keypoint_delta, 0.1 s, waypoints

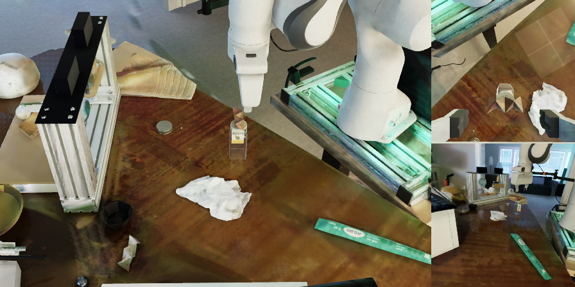R 71 666 909, 0 100 0, 4 0 -100, 78. Camera 855, 0 67 74, 100 0 0

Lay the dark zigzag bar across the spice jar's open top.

R512484505500500499499500499
